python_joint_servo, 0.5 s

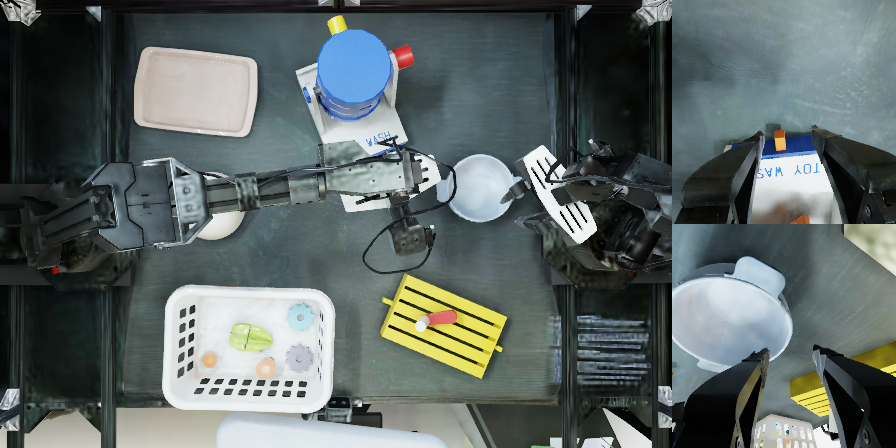R joints -33 -36 60 16 59 109, 41 -291 98, -14 22 -97, -85 -53 0, 32. L joints 9 44 -37 -1 83 79, 86 -70 77, 0 0 -100, -32 95 0, 37. Camera 8 16 870, 1 -1 -100, 0 -100 1
right.servo_j([-0.573, -0.630, 1.051, 0.287, 1.033, 1.898])
right.gripper.move(0.032)
left.servo_j([0.155, 0.761, -0.645, -0.009, 1.453, 1.382])
left.gripper.move(0.037)

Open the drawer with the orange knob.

left.servo_j([0.229, 0.795, -0.589, -0.003, 1.363, 1.417])
left.gripper.move(0.043)
